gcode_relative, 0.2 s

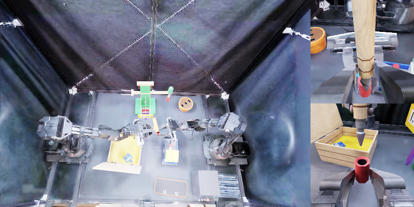R 85 -54 109, -20 93 -32, 98 22 1, 23. L 74 -21 210, 24 -93 -26, -97 -25 -2, 18. Camera -228 18 1229, 42 -4 -91, 1 -100 5

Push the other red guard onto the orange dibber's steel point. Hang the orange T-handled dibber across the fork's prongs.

T1 G91 G1 X-2.0 Y15.1 Z-0.4 A0.6 B0.5 C0.0 S0.0
T2 G91 G1 X0.0 Y0.0 Z0.0 A0.0 B0.0 C0.0 S0.0
